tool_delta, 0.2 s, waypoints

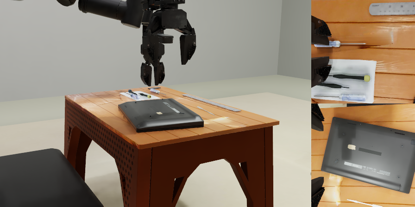R 39 126 1009, 1 100 0, 88 -1 48, 82. L -12 237 1444, 0 100 1, -87 1 -50, 23. Camera 284, 0 22 98, 100 1 0

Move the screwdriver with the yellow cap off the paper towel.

R500500500500500500500 L517523499499500501501
